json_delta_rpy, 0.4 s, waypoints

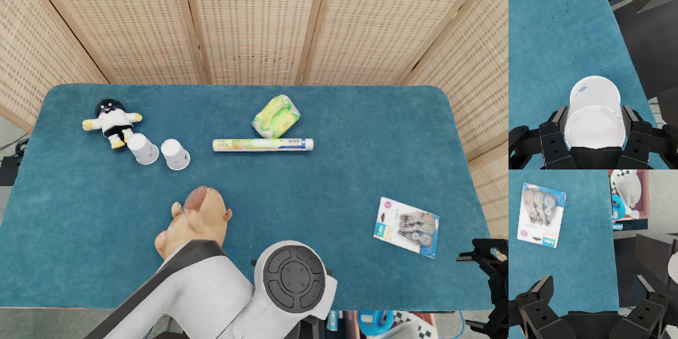R 310 -328 304, 1 0 -100, -100 0 -1, 85. L 300 -31 130, 1 0 -100, -95 31 -1, 57. Camera 295 13 768, 37 4 -93, 11 -99 0

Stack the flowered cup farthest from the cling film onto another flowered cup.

{"right": {"position": {"x": 0.0, "y": 0.0, "z": 0.3}}, "left": {"position": {"x": 4.3, "y": 18.1, "z": 36.3}, "rotation": {"roll": 0.0, "pitch": 0.5, "yaw": -1.1}}}
